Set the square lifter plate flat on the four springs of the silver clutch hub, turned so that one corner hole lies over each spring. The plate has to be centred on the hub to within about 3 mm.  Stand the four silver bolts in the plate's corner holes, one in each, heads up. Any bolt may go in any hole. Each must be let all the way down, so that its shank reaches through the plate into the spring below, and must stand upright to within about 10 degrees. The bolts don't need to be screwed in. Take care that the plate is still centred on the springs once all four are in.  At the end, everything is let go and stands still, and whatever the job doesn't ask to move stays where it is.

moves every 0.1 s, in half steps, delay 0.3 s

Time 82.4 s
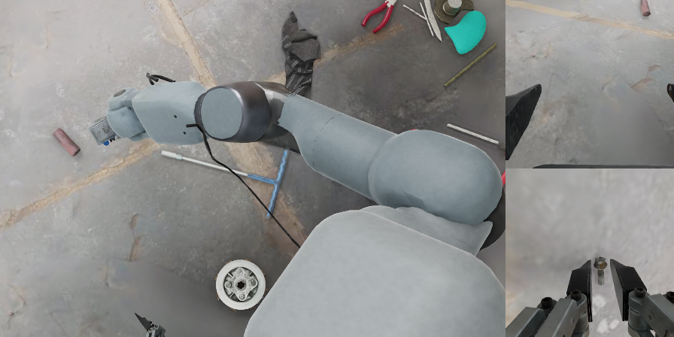C576 R425863373481592535452460578018e501729327 L433807246443558558570498571102e538732142

R504502502
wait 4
R504502502
R503502500500500500489
R503500500500502500489
R500500500500500500494
hold
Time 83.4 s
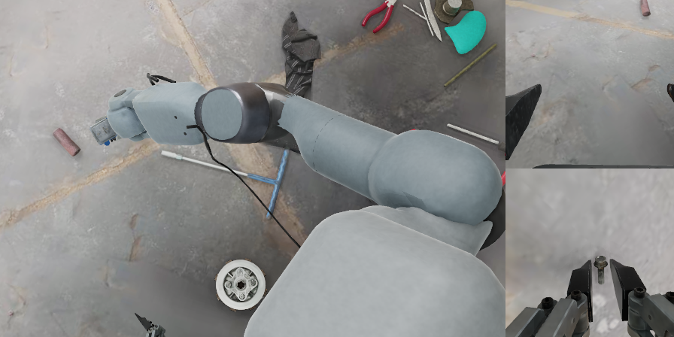C576 R426863373481592535452460578015e501729327 L433807246443558558570498571102e538732142

hold
hold
R500500500498500501504
hold
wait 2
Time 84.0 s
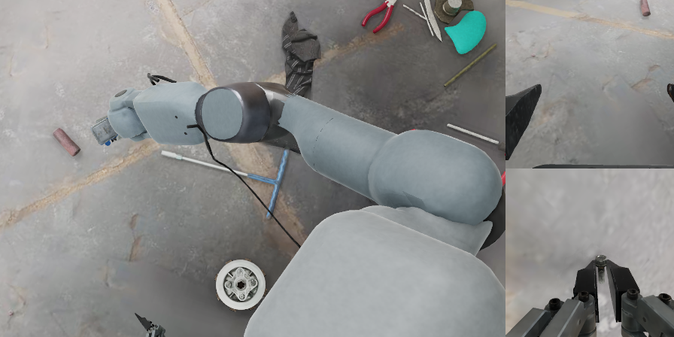C576 R426863373481592535452460578010e501729327 L433807246443558558570498571102e538732142

hold
R501472494
R504442492497500503500
R506430479489496509500
R511436460483494514500
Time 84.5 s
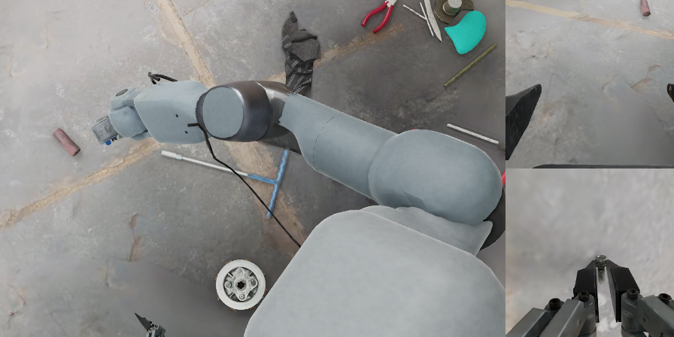C576 R426862373481592535452460578010e502727330 L433807246443558558570498571102e538732142

R521444444480494514500
R520444442482492515500
R523452440483492514500
R530460439483494514500
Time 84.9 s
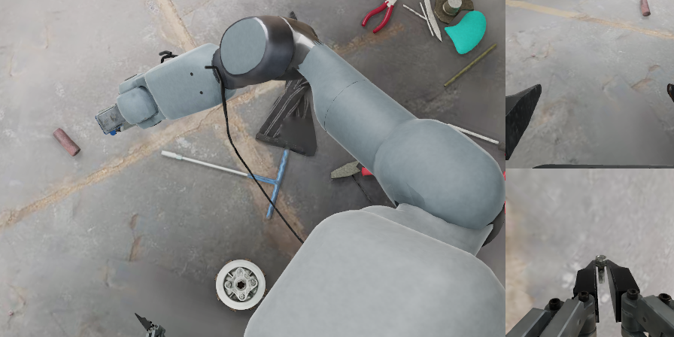C576 R429850371474592529454462580010e510714348 L433807246443558558570498571102e538732142

R533470434483494514500
R539476434483494514500
R538486433484494516500
R539492434484494516500
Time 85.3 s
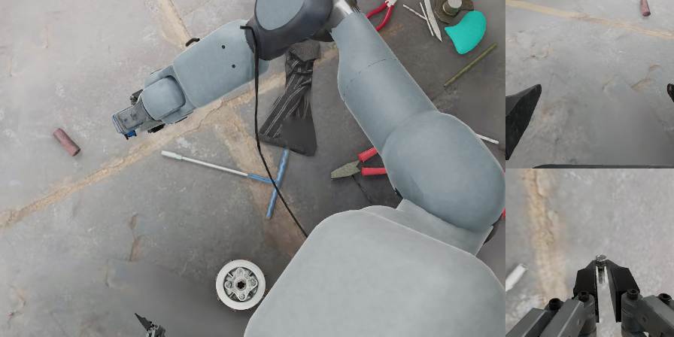C576 R435841360464592517455467583010e523706359 L433807246443558558570498571102e538732142

R544500430483494514500
R545502435485496513500
R546502436485496513500
R545502435485494513500
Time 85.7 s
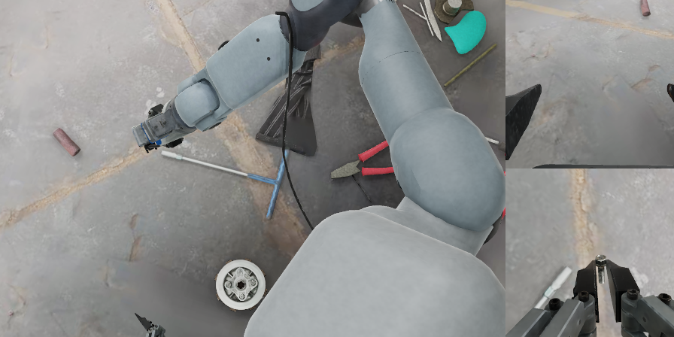C576 R442838348453588505455471585010e535704364 L433807246443558558570498571102e538732142

R546504436485494513500
R546504436485496513500
R547504438485496513500
R546502439485494513500
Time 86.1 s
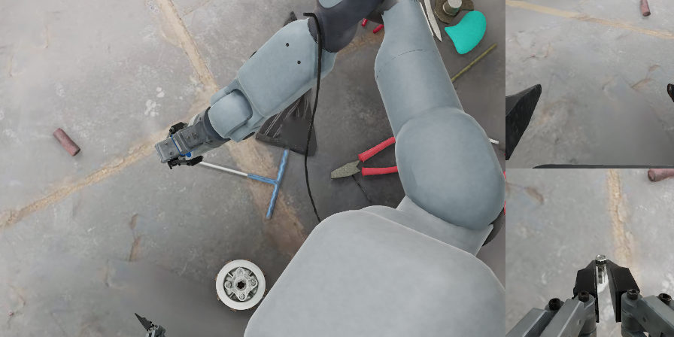C576 R450837335444582494455476586010e545706366 L433807246443558558570498571102e538732142

R546502439485496513500
R546502439485496513500e545526491
R547504438485494513500e544528490
R545504442485496513500
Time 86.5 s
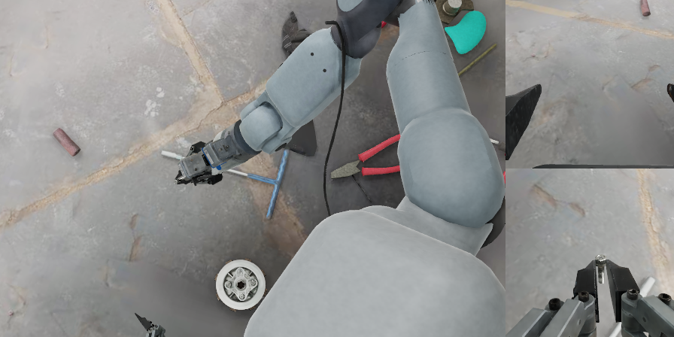C576 R458837322436575483454481587010e552709366 L433807246443558558570498571102e538732142

R542502442485496513500
R545504442485496513500
R548506445485496513500
R549508446486496511500
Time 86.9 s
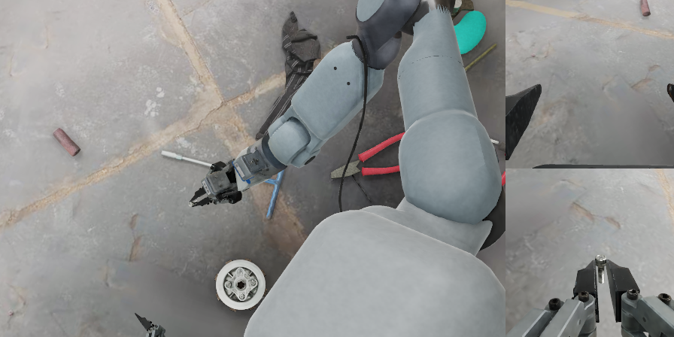C576 R466837309429565472453486587010e560714364 L433807246443558558570498571102e538732142

R546508446487496513500
R545506442486496514500e529540476
R545510442486496511500e534544472
R543510446486496511500
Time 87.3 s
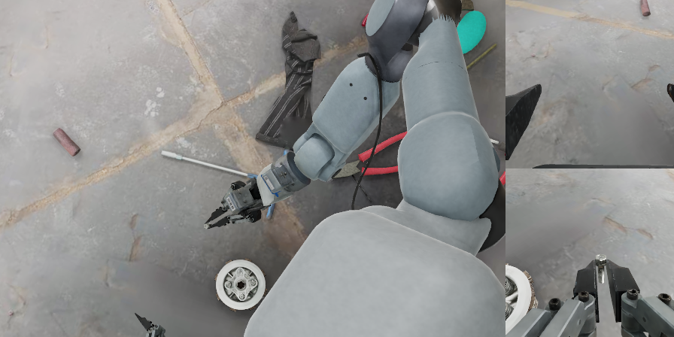C576 R475836297424553463452491587010e563719361 L433807246443558558570498571102e538732142

R524508470492498506500
R521514472492498506500
R521514469490498510500e521536469
R529520463492496506500e527538467
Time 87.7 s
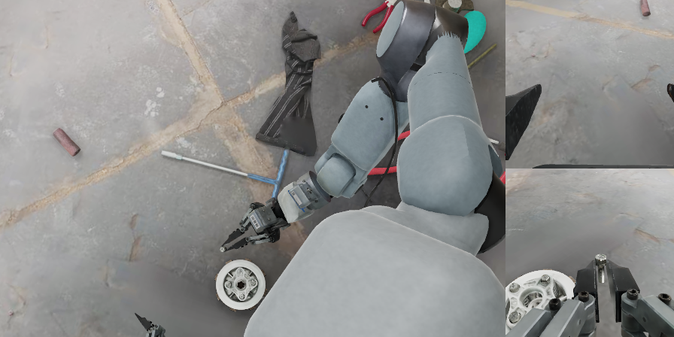C576 R483837286421542456449496586010e568727356 L433807246443558558570498571102e538732142

R517514486
R508512491498500504500
R507516486497498505500
R513520484e518524475
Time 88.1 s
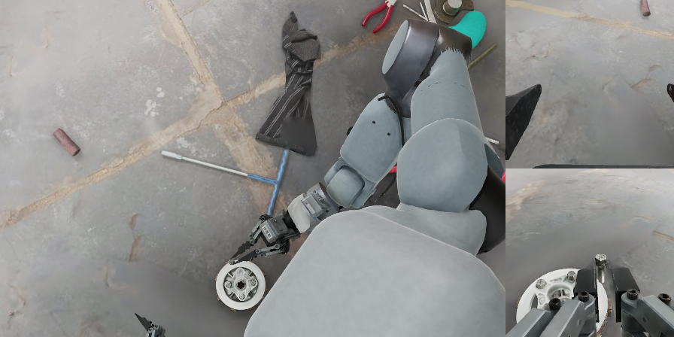C576 R488839280420536452448498586010e571733352 L433807246443558558570498571102e538732142

R511518491498498501500e525518477
R507514496
R506514495498500501500
R505510491e546522465
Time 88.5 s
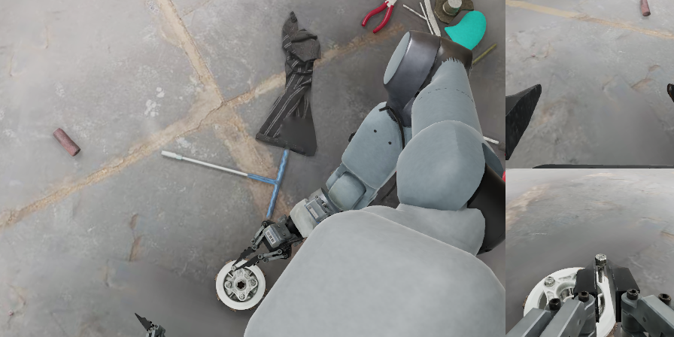C576 R489841277419532451448499585010e573737348 L433807246443558558570498571102e538732142

R508514494498500501500
R504510502
R501506502e514508486
Re512506490
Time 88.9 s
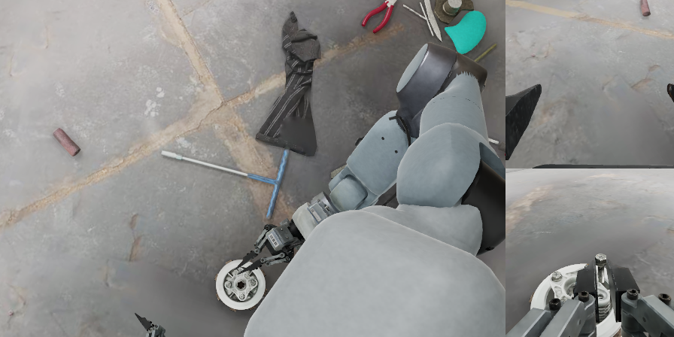C576 R490844275419531450447500585010e579740343 L433807246443558558570498571102e538732142

hold
hold
hold
hold
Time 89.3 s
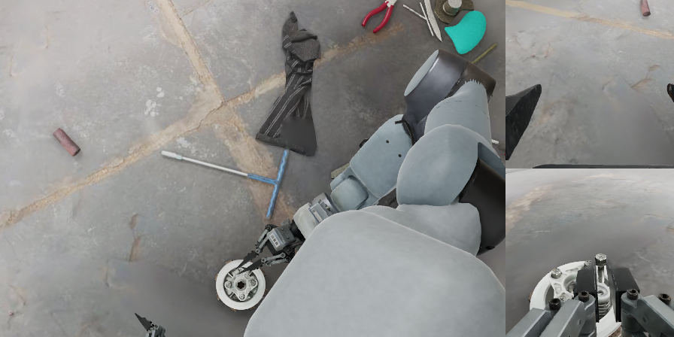C576 R490844275419530450448500585010e582741341 L433807246443558558570498571102e538732142

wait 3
R504506499
R506512498
R506510498e525512474
R501506502e524510475
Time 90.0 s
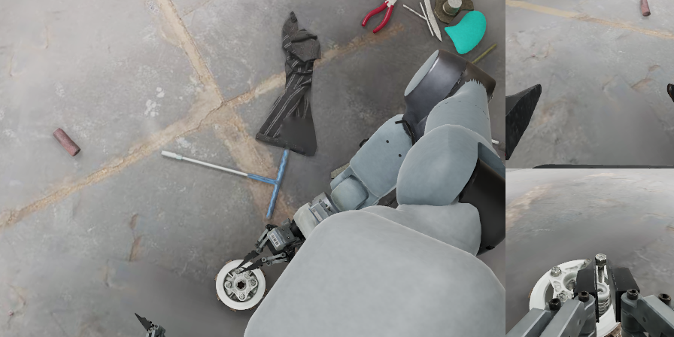C576 R490845275419531450447499585010e582741340 L433807246443558558570498571102e538732142

R499506506
R498506501
R500506500
R500504500e515510480
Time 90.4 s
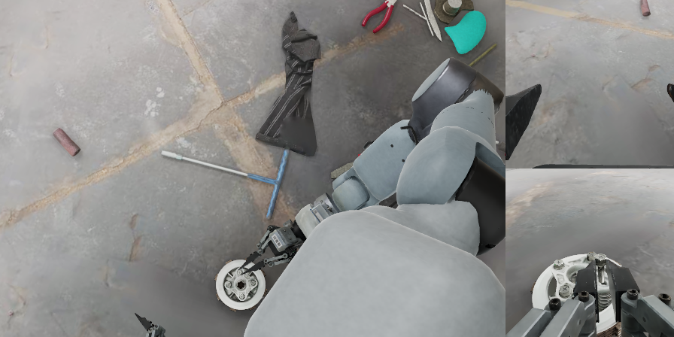C576 R491847275419531450447499585010e586743337 L433807246443558558570498571102e538732142

R501506502e519510476
R500508503
R501508502
R503504500
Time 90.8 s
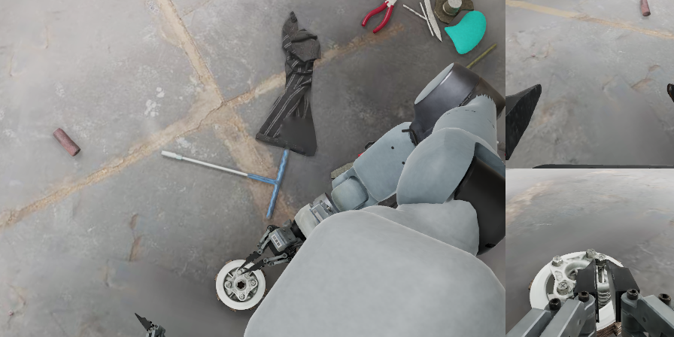C576 R491848275419531450447499585010e587744335 L433807246443558558570498571102e538732142

Re511506485
Re511506485
hold
hold
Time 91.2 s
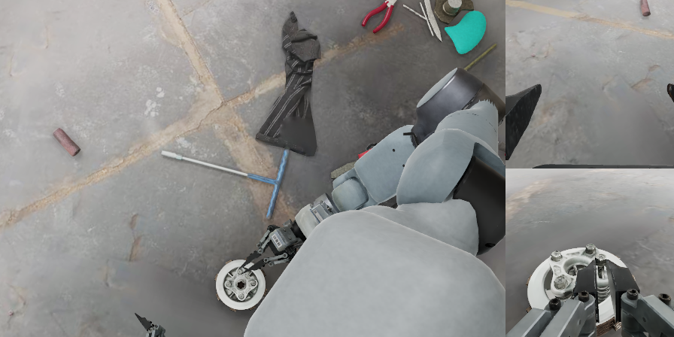C576 R492849275419531450447499585010e588745333 L433807246443558558570498571102e538732142

hold
R498504501
R498508501
R500510500e514514470
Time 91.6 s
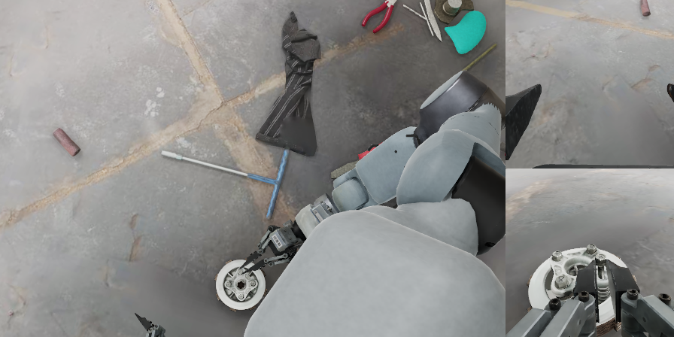C576 R492849275419531450447499585010e589746332 L433807246443558558570498571102e538732142

R500510500e520514465
R503506503500502500514
R503504503500500500511
R501502502500500500507
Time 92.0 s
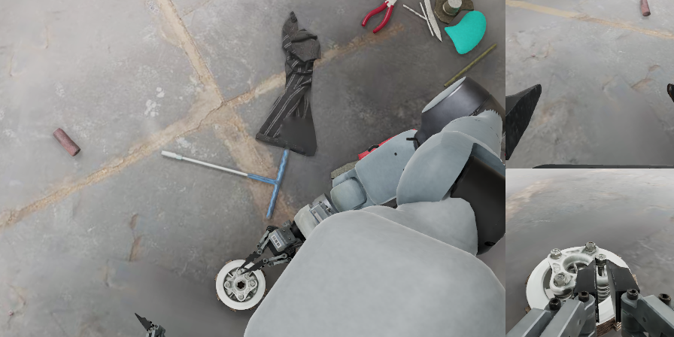C576 R491850275419530450447499585010e590747330 L433807246443558558570498571102e538732142

hold
hold
hold
R512482505500500500527
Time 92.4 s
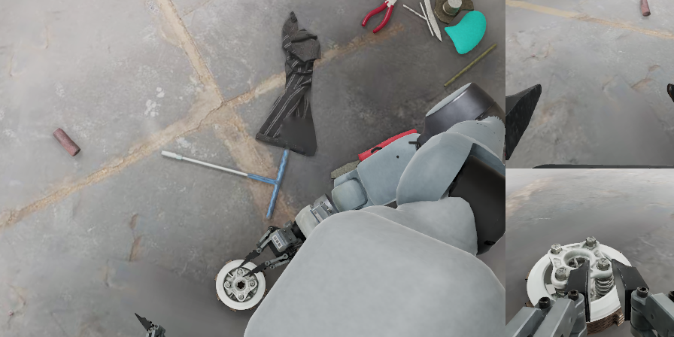C576 R492851275419531450447499585020e591748327 L433807246443558558570498571102e538732142

R524464514500500500527
R535458523500500500540
R536458522500500500531
R536460522500500500540e545464510
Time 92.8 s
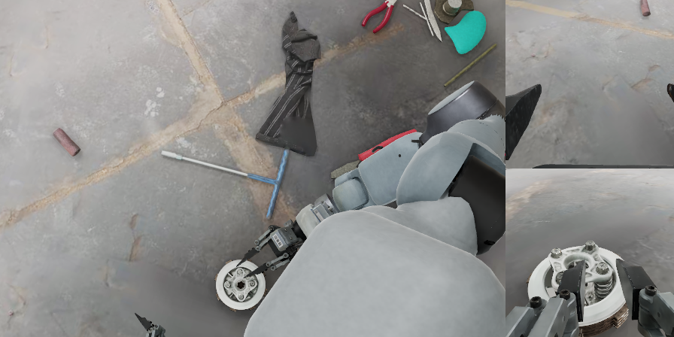C576 R493849276419530450447500585036e593746328 L433807246443558558570498571102e538732142

R536460522498500501534e545464507
R521476513498500501522
R507490505500500500508
R497496500
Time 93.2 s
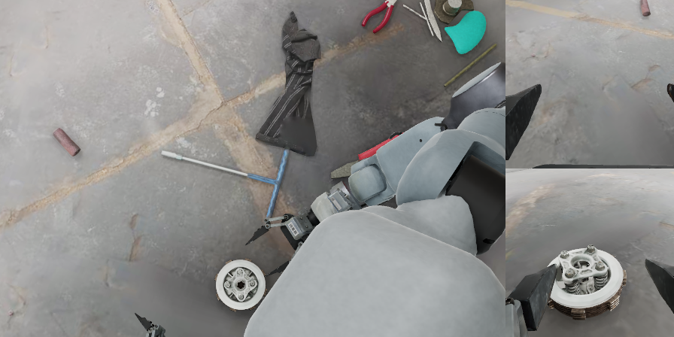C576 R500841281419531450447499585085e600739333 L433807246443558558570498571102e538732142

hold
hold
hold
hold
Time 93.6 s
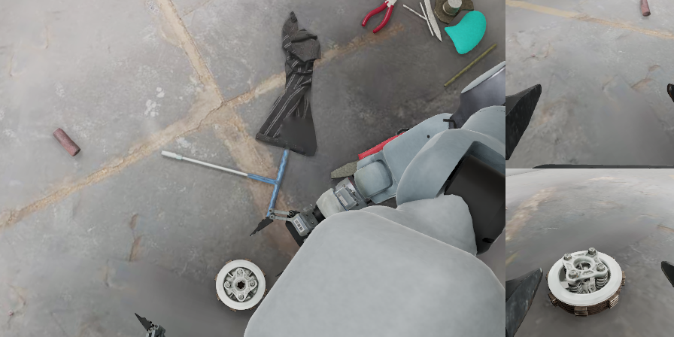C576 R502839282419530450447500585101e603736333 L433807246443558558570498571102e538732142

hold
hold
hold
hold
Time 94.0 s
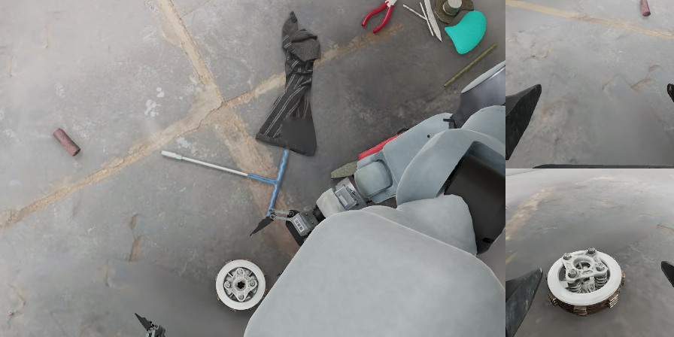C576 R502839282419530450447500585101e603736333 L433807246443558558570498571102e538732142

hold
hold
hold
hold
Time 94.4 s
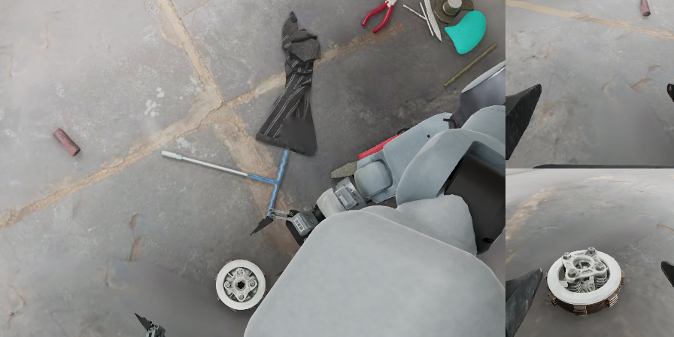C576 R502839282419530450447500585101e603736333 L433807246443558558570498571102e538732142

hold
hold
hold
hold
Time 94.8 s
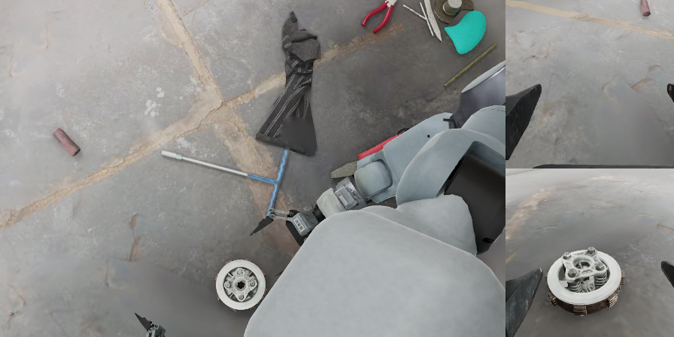C576 R502839282419530450447500585101e603736333 L433807246443558558570498571102e538732142

done
